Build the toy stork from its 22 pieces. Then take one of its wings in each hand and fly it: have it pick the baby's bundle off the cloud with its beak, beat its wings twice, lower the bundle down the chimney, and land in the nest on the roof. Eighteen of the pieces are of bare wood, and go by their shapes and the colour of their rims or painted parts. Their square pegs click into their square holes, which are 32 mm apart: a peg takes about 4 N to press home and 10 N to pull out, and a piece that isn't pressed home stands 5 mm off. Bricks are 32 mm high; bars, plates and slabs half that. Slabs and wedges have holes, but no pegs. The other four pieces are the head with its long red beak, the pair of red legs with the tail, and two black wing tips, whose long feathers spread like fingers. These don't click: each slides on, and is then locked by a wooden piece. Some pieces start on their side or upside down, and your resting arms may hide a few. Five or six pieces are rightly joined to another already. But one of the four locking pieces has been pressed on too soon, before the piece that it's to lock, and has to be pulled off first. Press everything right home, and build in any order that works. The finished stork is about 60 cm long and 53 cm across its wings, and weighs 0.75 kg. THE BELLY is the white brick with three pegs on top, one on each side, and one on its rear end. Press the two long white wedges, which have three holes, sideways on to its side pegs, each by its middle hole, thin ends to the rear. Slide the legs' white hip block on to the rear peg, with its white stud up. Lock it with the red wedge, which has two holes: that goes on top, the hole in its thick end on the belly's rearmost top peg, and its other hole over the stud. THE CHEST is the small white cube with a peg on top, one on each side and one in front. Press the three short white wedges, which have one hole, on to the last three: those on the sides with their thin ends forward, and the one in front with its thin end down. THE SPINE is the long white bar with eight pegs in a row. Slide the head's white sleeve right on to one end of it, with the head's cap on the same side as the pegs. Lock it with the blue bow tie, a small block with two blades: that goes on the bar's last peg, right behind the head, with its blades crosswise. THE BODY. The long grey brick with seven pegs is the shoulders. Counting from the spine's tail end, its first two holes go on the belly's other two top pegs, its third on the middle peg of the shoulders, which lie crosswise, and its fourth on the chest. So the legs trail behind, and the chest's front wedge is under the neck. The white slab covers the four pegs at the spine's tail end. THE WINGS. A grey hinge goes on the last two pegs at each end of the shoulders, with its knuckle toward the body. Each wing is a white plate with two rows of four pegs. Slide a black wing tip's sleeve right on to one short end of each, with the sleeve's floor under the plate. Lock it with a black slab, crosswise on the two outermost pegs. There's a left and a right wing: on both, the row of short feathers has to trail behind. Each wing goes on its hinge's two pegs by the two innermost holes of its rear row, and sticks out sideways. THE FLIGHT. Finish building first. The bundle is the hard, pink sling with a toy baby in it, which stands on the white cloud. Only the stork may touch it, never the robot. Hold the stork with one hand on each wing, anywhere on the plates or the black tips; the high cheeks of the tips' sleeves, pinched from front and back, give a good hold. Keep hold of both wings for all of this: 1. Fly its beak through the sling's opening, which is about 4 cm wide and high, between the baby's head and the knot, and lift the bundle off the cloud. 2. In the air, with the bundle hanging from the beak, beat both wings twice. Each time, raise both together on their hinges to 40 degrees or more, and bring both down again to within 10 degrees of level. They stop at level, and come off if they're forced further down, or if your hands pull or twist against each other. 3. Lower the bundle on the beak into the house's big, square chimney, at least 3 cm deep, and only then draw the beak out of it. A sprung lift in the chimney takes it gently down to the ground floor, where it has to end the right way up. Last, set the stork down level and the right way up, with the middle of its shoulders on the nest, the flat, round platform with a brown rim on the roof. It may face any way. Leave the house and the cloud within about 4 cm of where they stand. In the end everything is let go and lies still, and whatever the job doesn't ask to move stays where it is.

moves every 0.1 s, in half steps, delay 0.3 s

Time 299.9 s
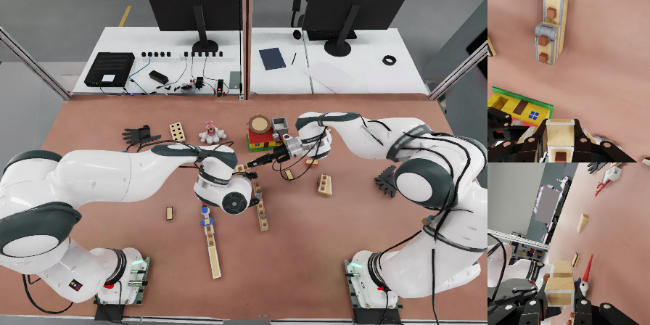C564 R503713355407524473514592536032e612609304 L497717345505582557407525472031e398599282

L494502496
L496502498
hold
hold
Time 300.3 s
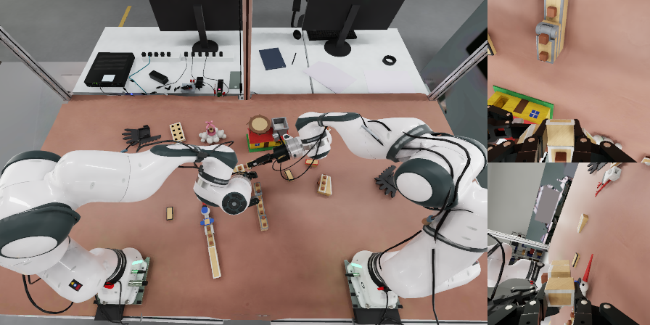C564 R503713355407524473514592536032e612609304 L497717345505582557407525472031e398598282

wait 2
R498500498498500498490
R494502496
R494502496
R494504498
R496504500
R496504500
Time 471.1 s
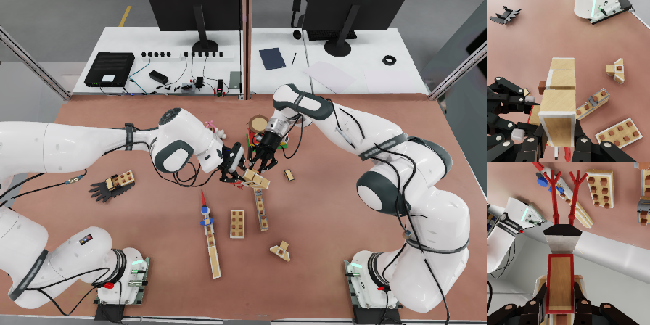C564 R507692335452531418584542466032e595617303 L500683329557581485460511409032e360598292

R494496498
R496496498
R490494502498502500490 L506502492
R486490506498506502490 L512504486500502500490
R478486508498506502490 L516504480
R472482510498508502490 L518506476
R472482510498508502490 L518506476
R472482510498508502490 L518506476
R472482510498508502490 L518506474
R470482510498508502490 L516506474
R470482508498508502490 L516506474
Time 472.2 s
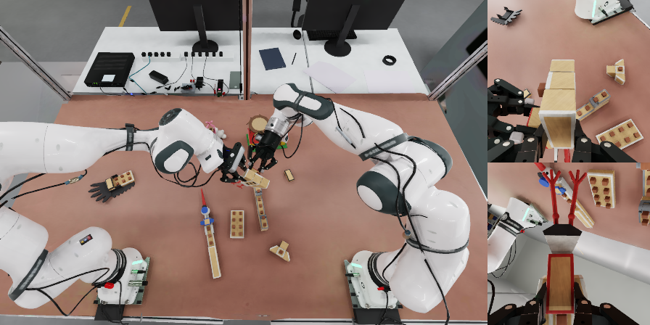C564 R506691335451531418584542466032e595617303 L501683329557581485460512409032e360598292

R476486506498506502490 L514504478
R482488504 L512504482
R486492502498504500490 L508504486
R490496500 L506504490
R496498498498502500490 L504504494
R498500498 L502504496
L502504496
L502504496
L502502496
L502502496
L502502496
L502502496
L502502496
L502502496
L502502498
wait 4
R498496500
R498496500 L502500498500500500519
R498496500 L502500498500500500519
R498496500 L502500498500500500519
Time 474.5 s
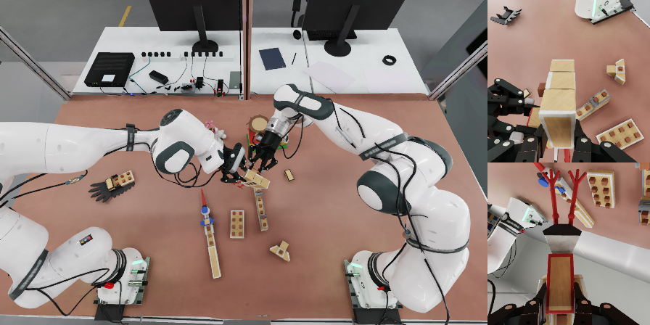C564 R507692335451530418584542466032e596617303 L501684329557581486460512409032e361598292

L500502496500502500513
R518512504504496496490 L496504496
R522516506504496496490 L494504500
R522516506504496496490 L494502500
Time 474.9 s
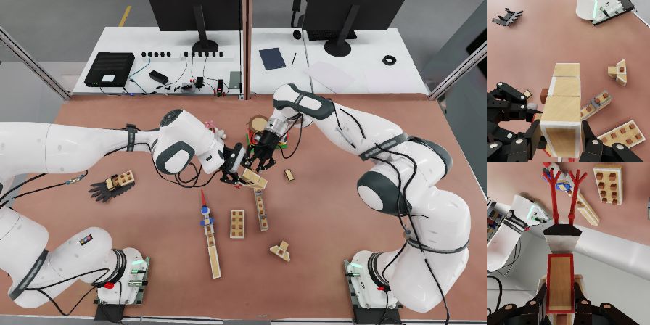C564 R504689334449528418583543464032e596617303 L502683329558581486460512409050e361598292

R520516504504496496490 L496502498
R518516500504496496490 L496502498
R512512498504496498490 L496502498
R506508496 L496502498
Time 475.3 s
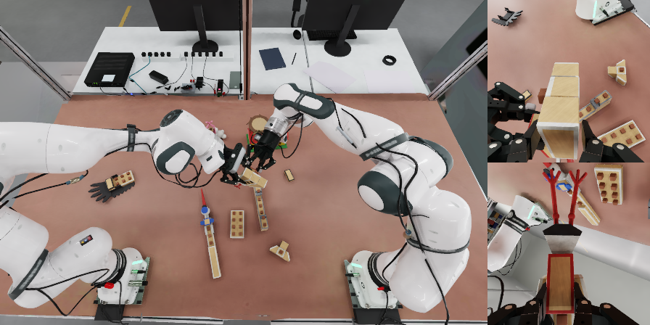C564 R504689335449528419583543463032e596617303 L502684329557581486460512409051e361598292

R502504496 L488490500
L480480504
R524508504512494508490 L464456510
R550514512522492514490 L452434512
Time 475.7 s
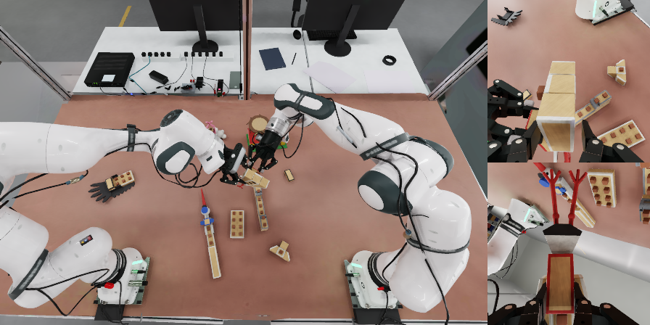C564 R506691335450530419584541464032e596617303 L502684329557581486460512409051e361598292

R598526530542482528490 L454430512
R634532546560476540490 L460434510
R662536556572470546490 L474450504
R672536558576466550490 L486464500
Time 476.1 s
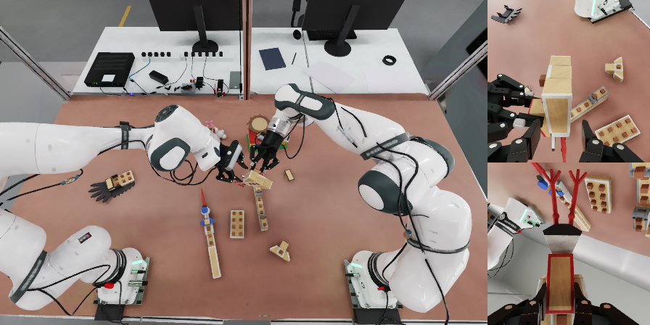C564 R509693336452533418584545469032e596616303 L498681330556582486460511409051e358597290

R674538554576458548490 L492474498
R670542550576454546490 L494478498
R666548548576448542490 L496480498
R664552546574444540490 L496480498
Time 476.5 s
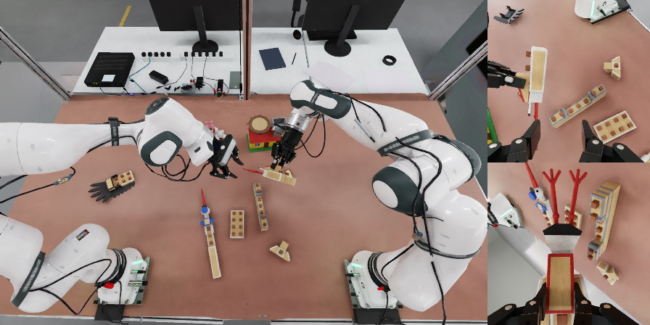C564 R535702346457553426572569508032e604610300 L494675331556582486460511409051e354597287

R664556546572438536490 L496480498
R664556546570434532490 L496484498
R664558548568432528490 L496490500
R664558550566430526490
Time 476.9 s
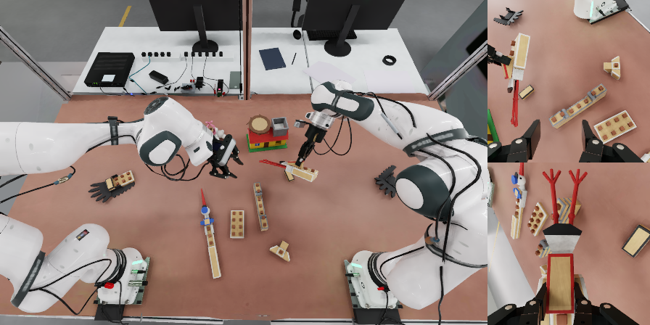C564 R562710355463571440547570554032e612603296 L494674331556582486459512410051e353597288

R664560550564426520490
R664560550562424516490 L502504500
R662564550560422510490 L502506500
R660566550558420506490 L502506500
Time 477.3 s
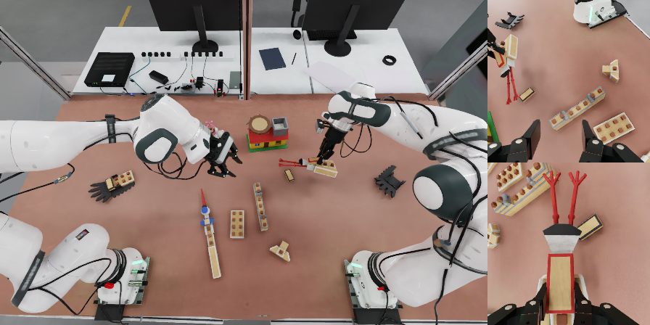C564 R585720363470584454516552584032e618599292 L493672331558580485459512409051e350598289

R640570544548428502490 L502506500
R620572536540438500490 L502506500
R576574524526460500490 L502506502
R542580518516476498490 L502506502
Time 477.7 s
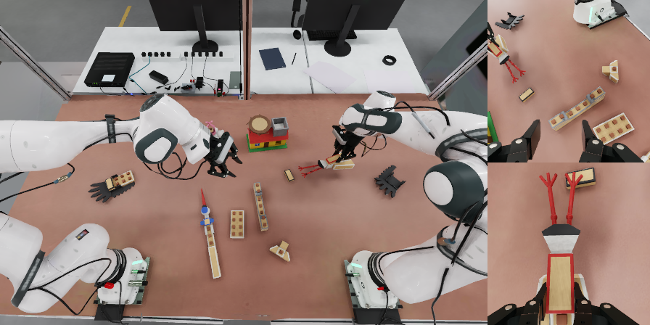C564 R614732373481595475471519594032e623598292 L493672331558580485459512409051e350599289

R512570514506490500490 L502506502
R494562514 L502506502
R488542516 L502504502
R488526518504504504490
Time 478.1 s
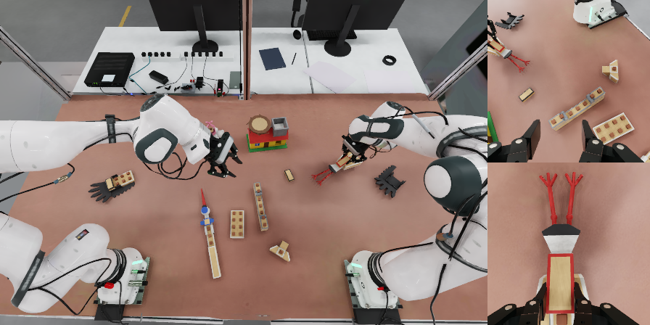C564 R628743375486598484450507586032e625599294 L493672331557580485459512409051e350598289

R490512520504504506490
R490504522504506506490
R490502520504506506490
R490502520504506506490
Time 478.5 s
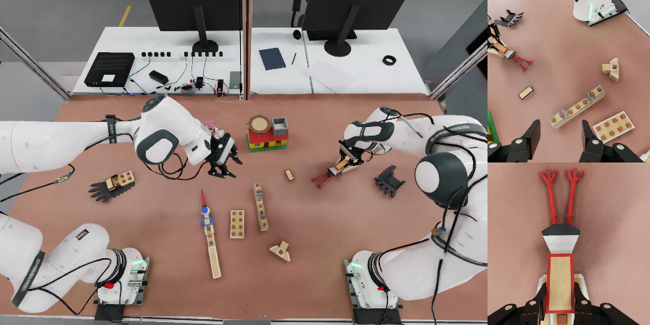C564 R628749374489598484448508585032e624602298 L493673331556581485459512409051e351598289

R490502520504506506490
R492504516502504506490
R496504512
R500506508
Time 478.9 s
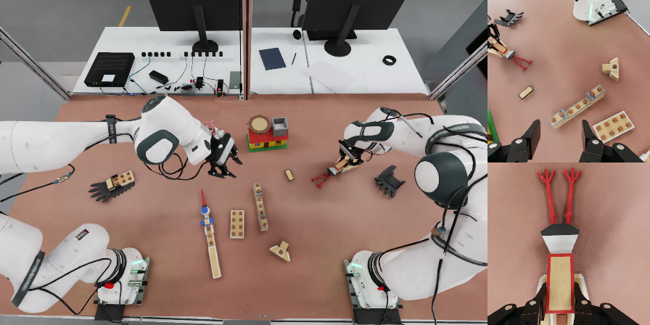C564 R628749375488598484448507585032e624602298 L493673331556581485459512409051e351598289

R500504504
hold
hold
R498500496
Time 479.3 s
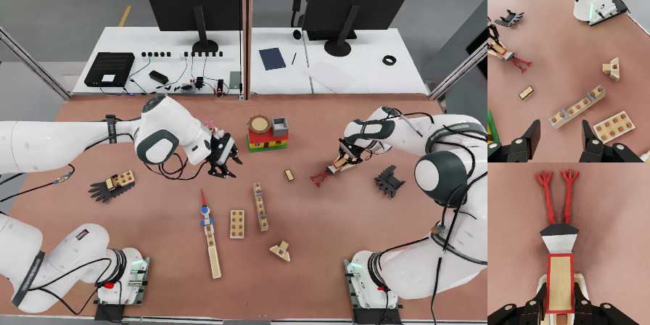C564 R627749377485598486450505586032e625603299 L493673331557581486460512409051e351598289

R498500496
R498500496
R498500496
R498500496
R498500496
R498500496
R498500496500500500519
R498500496500500500519
R498500496500500500519
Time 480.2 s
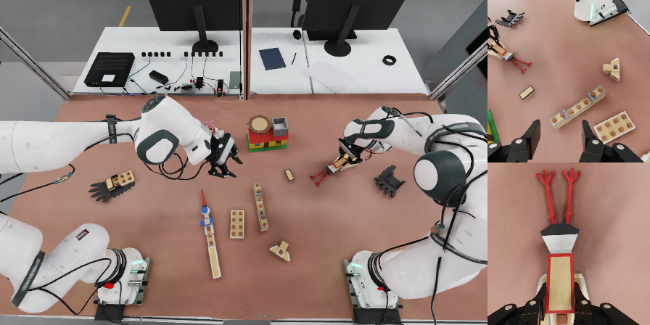C564 R627750378485598486450505586032e624603300 L493673331557581486460512409051e351598289

R500500496500500500513
hold
hold
hold
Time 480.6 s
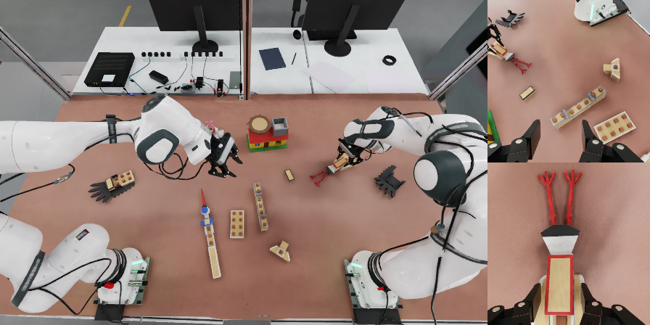C564 R626750377485598486450505586050e624603300 L493673331557581486460512409051e351598289

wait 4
R506486504
R510472508
R512442510500502498500
R512414512
R486390496500512496500
R464376480500522492500
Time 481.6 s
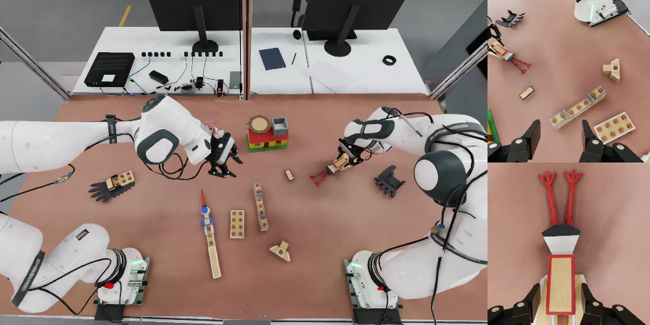C564 R627749377485598486450505586051e625602299 L493673331557581486460512409051e351598289

R422380448500538486500
R390388418500550484500
R368410396502558484500
R358426386504564484500
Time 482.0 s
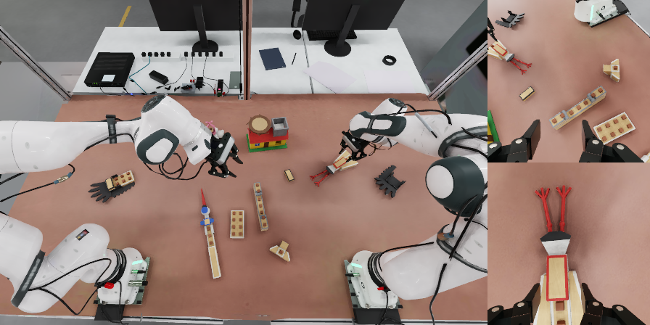C564 R624736379483598488456504590051e626598291 L493673331557581485460512409051e351598289

R358442386508566484518
R360454392510568486518
R360466396510570486530
R362472402512572488517
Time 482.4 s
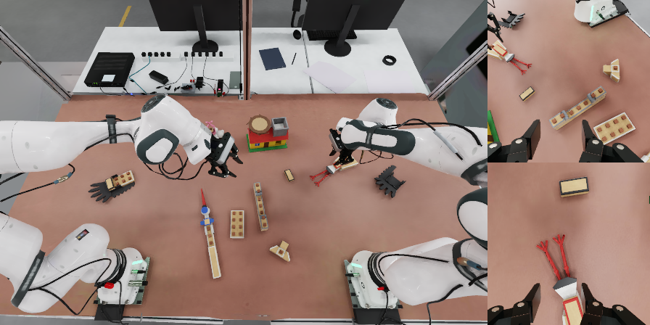C564 R602724366485598490485507599052e627591274 L493673331557581485460512409051e351598289

R362480406512572488513
R360486410514572490500
R358496412514572492500
R356502416516572494500
